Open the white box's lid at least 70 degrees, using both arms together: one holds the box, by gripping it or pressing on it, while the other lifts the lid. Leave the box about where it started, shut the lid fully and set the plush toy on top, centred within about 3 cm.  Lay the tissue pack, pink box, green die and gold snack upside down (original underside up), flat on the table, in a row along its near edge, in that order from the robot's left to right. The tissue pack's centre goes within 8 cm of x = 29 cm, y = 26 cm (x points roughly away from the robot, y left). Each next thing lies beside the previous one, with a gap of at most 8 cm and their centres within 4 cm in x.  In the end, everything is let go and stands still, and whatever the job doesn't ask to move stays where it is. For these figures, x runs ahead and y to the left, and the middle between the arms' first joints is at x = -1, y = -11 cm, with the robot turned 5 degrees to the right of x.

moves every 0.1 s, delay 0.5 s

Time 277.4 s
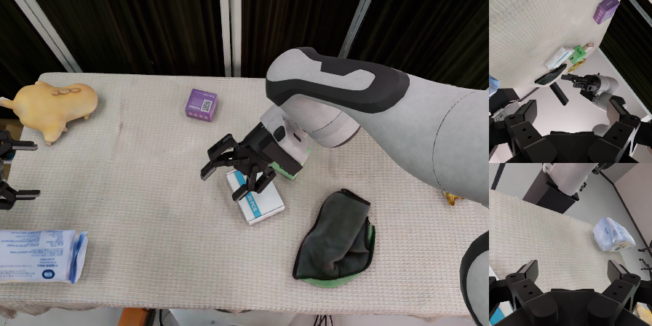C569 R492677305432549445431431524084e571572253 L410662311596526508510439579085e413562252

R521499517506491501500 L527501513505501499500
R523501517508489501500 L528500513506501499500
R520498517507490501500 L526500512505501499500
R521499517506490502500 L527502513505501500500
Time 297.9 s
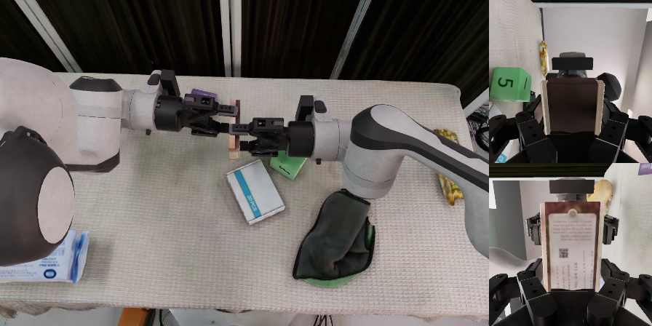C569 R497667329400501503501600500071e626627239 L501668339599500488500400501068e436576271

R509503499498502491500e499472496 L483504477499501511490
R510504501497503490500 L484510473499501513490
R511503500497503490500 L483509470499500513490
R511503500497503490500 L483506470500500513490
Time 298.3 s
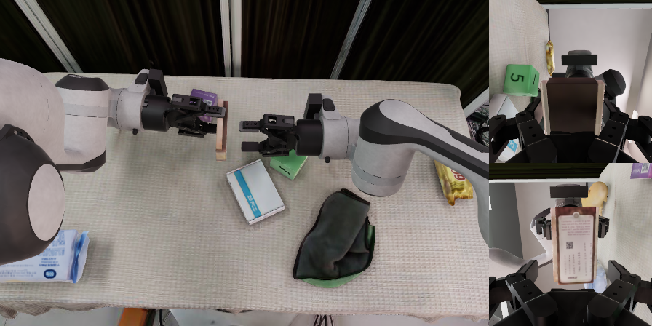C569 R502667330400505504505600498085e627620238 L493670338599507488507400501068e435575269

R512505501497504490500 L484510470500501514490
R510505501497503490500 L486510470499501513490
R509504500497503490500 L486510470499500513490
R511505502497503489500 L484511470500500514490
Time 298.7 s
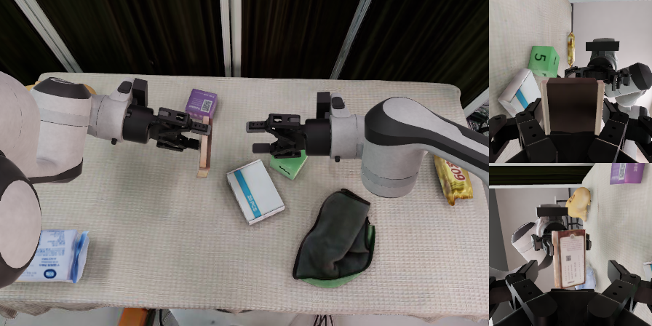C569 R507668329402520507520598493085e626608235 L483673327596525487526403502068e435565260

R510506501498503490500 L486510472500500513490
R510506501497503490500 L486510472500500513490
R510508502496504489500 L483512472500500514490
R509507502497503490500 L486510475500500512490
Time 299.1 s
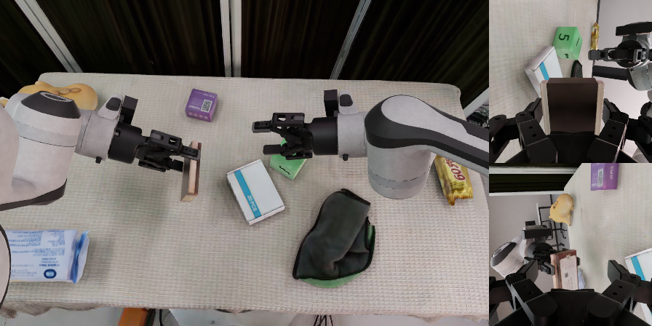C569 R511670330406532510531594488085e624599234 L477677317590541486542409502068e435558252

R508506502498503489500 L486509476500500513490
R511509502497504488500 L483512475499501516490
R510508501497503490500 L487508480500501512490
R508506502497502490500 L487507480500500512490
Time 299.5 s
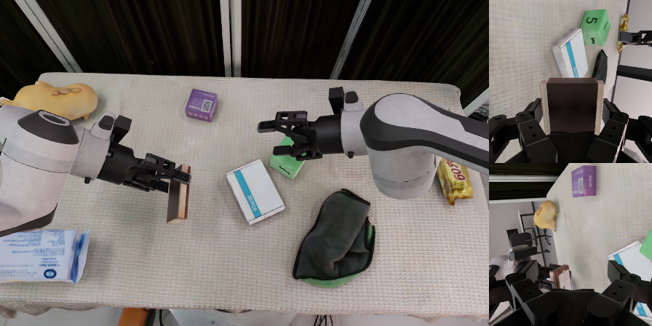C569 R516672330413547512545587481085e619587233 L469683305579560486561421501068e435551241

R511510503497503488500 L481512479500500516490
R514512503496504484500 L479515474500501520490
R510510503496505484500 L481512476501500519490
R509511503496505484500 L481512481501500519490
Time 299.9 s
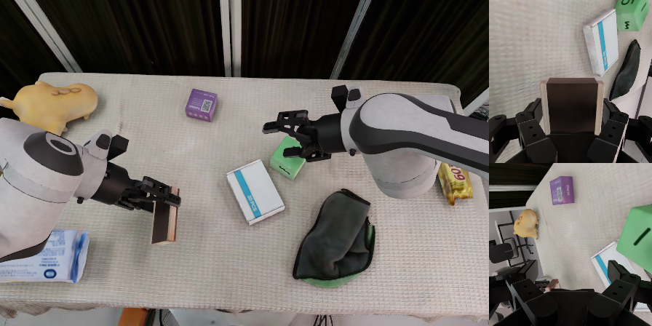C569 R520675330421560514556579475085e611577233 L463687296566574486574433501068e435548232

R511512503496504485500 L482512482501500519490
R510511503496504485500 L484511485501501519490
R508509503496504485500 L485510487501501519490
R507509502496504485500 L487510489501500519490
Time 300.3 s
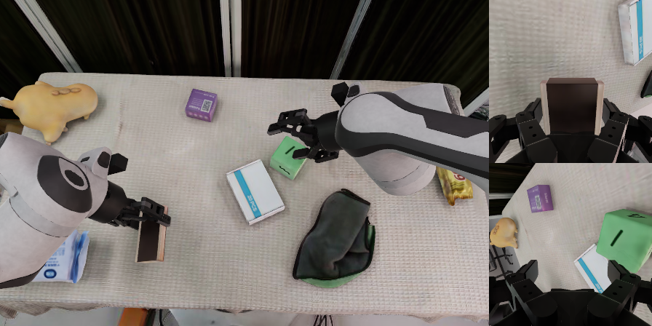C569 R524678331433573513566568468085e602569233 L456692289549586486587451500068e435546225

R506508502496504485500 L488510491501500519490
R506508503496505485500 L490510494501500513490
R505508503496505485500 L492510497501500508490
R503503503498502491500 L495506499501500503490
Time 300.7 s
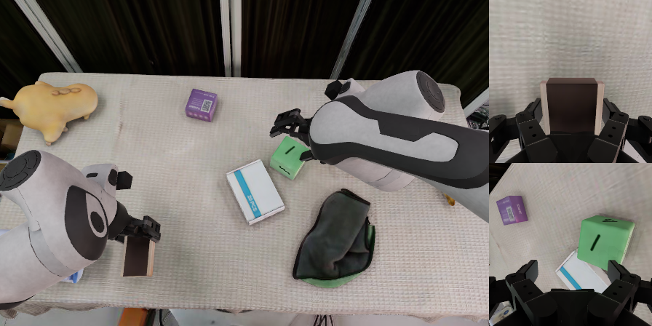C569 R528683331450586512577550460085e587561235 L449697282523596488597476499068e435545220

R504503503498502491500 L498505498
R507504502497503489500 L499505499
R502503502498502490500 L499506499
R497501503499503491500 L500506499
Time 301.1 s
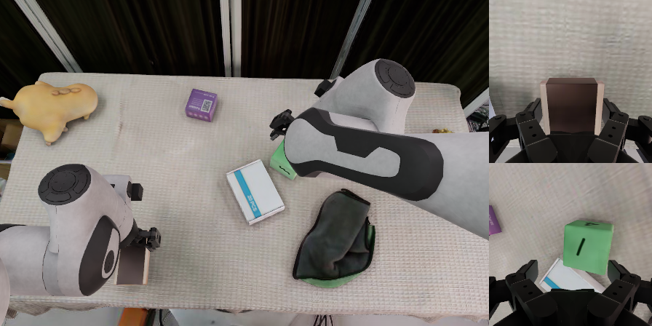C569 R529686331470595508582530451085e575558237 L444701279502599489600498499068e436545221

R505503503498504489500 L500506500
R504503503498502490500 L500505500
R498501503499501493500 L501505501
R502502503499502494500 L501504501
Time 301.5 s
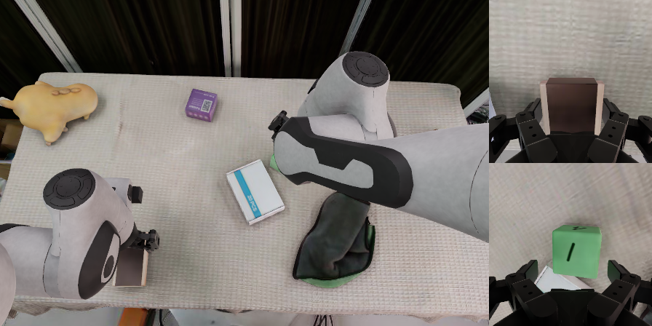C569 R530689331485599504584515447085e568558239 L443704278500599489600500499068e437546225

R502502503499502496500 L501503500500501500515
R499500504 L501502500500501500515
R500498503 L501499501501500500515
R501498502 L501499500501500500508
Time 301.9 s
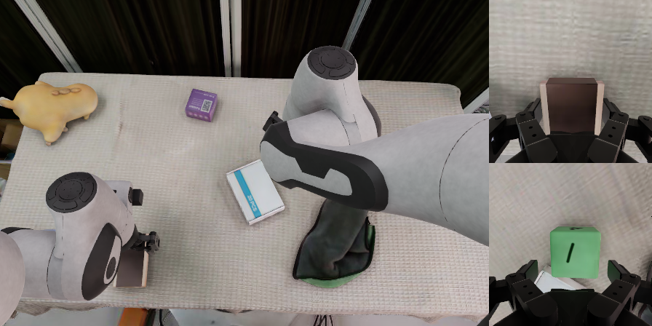C569 R531690331496600501583504444085e564559240 L443706278500599489600500500068e437547228

R500498501
hold
hold
hold
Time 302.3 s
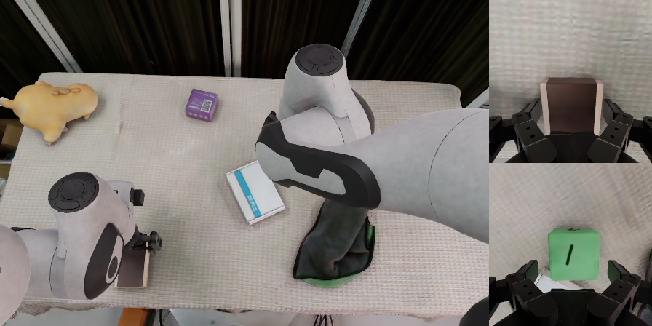C569 R531691331500600499582500442085e563560242 L443707278500599489600500499078e438547230

hold
hold
hold
R502503501 L500498500
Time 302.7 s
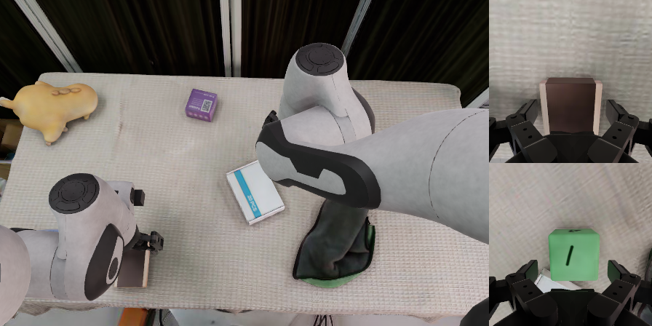C569 R531691332500600500582500442085e563560241 L443707278500599490600500499082e438547229

R503506502500499500500 L500495500
R502511503 L500492500
R500513503 L499490500
R500512502 L499490500
R500509502 L499490499
R499505501 L499493499
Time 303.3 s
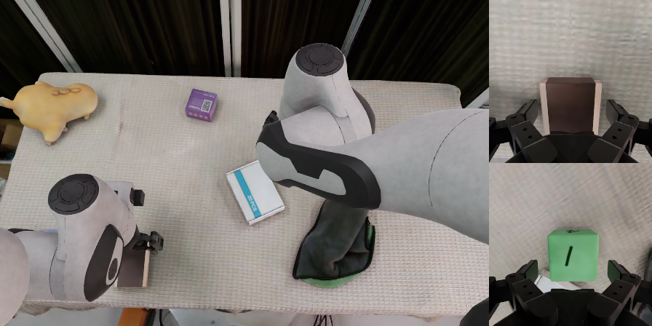C569 R532691332501600500582499443085e563560242 L443707278500600490600500499082e438547228

R499505501 L499494499
R499506501 L499495500
R500507502 L499493500
R500507502 L499494500
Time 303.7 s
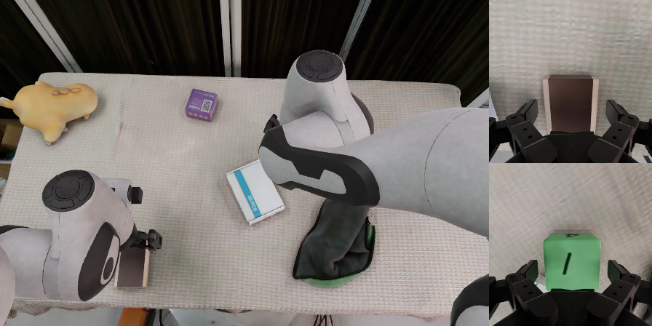C569 R532696332501600500582499443085e564562244 L443702278500600490600500499082e436545223

R499505502 L499495499
R499503501501500500460 L499498499
R499502501501500500460 L499499500
R500502501500500500460
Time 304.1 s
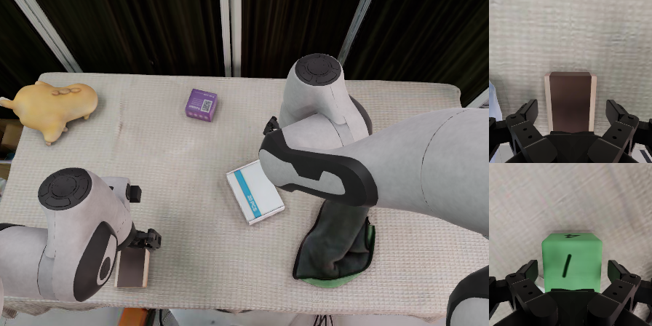C569 R532698332500600500582499443085e564563245 L443700278500600490600500499082e436544219

R500501500500500500460
R500501501500500500460
R500501500500500500460
R500501500500500500460
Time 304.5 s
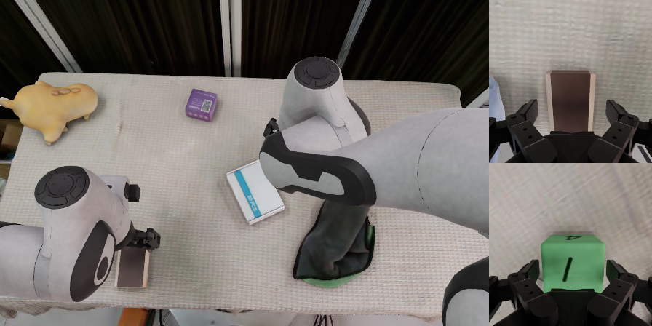C569 R532699332501600500582500443073e564564246 L443698278500600490600500499082e435544217

hold
hold
hold
R499493500500499501490 L505496507499500496500
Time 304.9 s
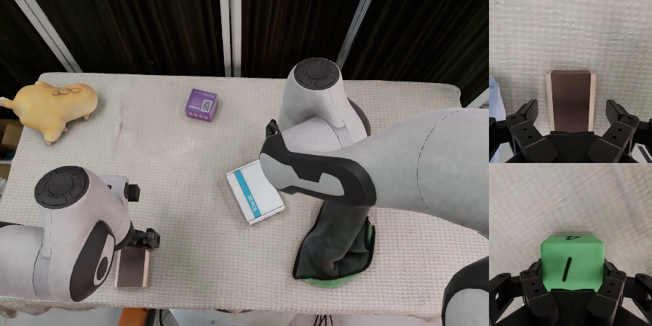C569 R532700332501600500582500443064e564563246 L443698278500599490600500499082e435544217

R499486500500499502490 L510493514499501492500
R498480500501498507490 L515488523499501488500
R499479499502497510490 L516487526499501487500
R499485498503498510490 L515488524500501488500
R495487498503497510490 L515488525500500489500
R490486498503496512490 L515488525499500489500
R492485499503497512490 L514487526499501489500
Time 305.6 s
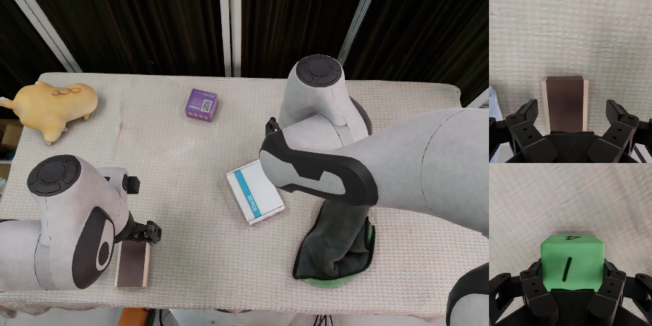C569 R531695333497600501583503445064e565562245 L447695283509599489600491498082e435544217

R494486499503497512490 L513487527499501488500
R488487498504496513490 L514487527500501487500
R487489499503497511490 L512489523500501489500
R489491499503497511490 L512488524499501489500
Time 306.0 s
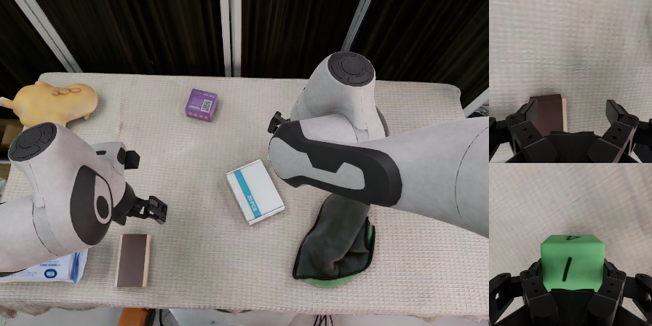C569 R529690333481598506584519449064e570560240 L453690294525596488597475498082e435545221

R485490500504495514490 L514487525499501487500
R489491500504497511490 L510489522500500489500
R491492499504497511490 L510491521500500489500
R483489499505495514490 L515488522500501486500
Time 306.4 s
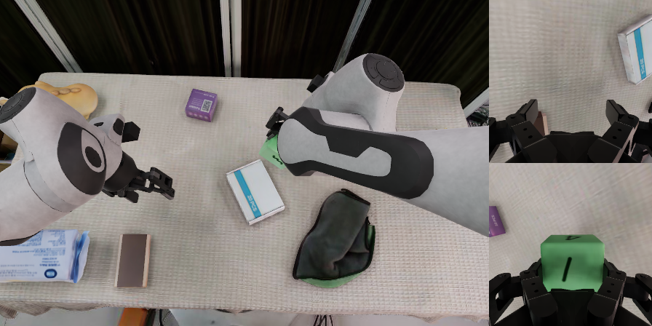C569 R526685333465593509581535454064e577560238 L458684305540591487591459497082e436546227

R479487500505495518490 L516485529500501483500
R486490501505495518490 L514488528499501483500
R485489500505495517490 L515490522499501483500
R483488500505495517490 L516489521500501484500
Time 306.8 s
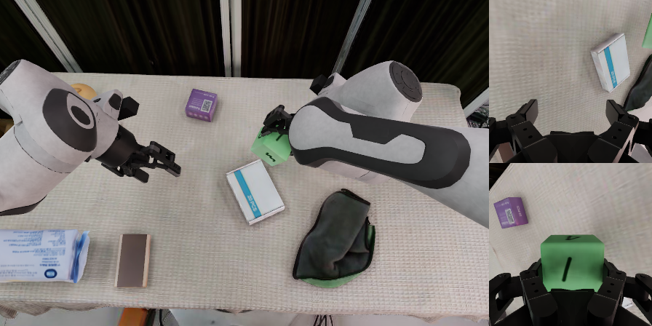C569 R522682334452587512577549459064e585562238 L463680313553584485584447497082e436548234

R485488500505495516490 L515490519500500484500
R487488500505495517490 L514491517500500483500
R490488501505495517490 L513494513500501483500
R490489501506495517490 L513495512500501484500
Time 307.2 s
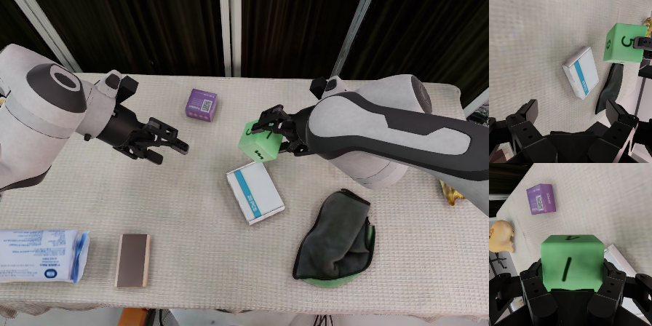C569 R514679334432572513566568469064e600572239 L469674322570569483570428498082e436553243

R491490500506495517490 L513495510500501484500
R492490500505495517490 L511495508500500484500
R497492500503497510490 L505498505500500491500
R498492501503497509490 L505499504500500491500
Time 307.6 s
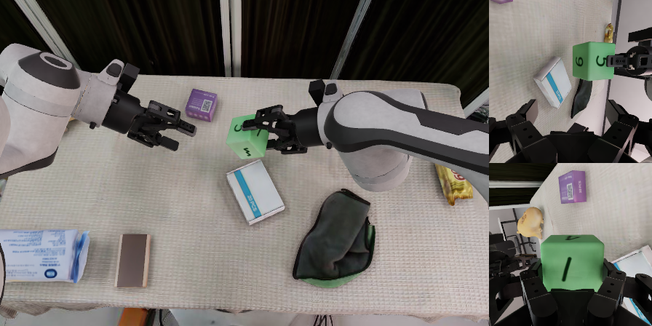C569 R508675334416552512549584479064e613587240 L476670329585550481550414498082e435558252

R495490499504496510490 L508496504500500488500
R496492501504497511490 L506499504500500489500
R500496501504498511490 L504503503501500491500
R498492499504497512490 L507496503501500489500
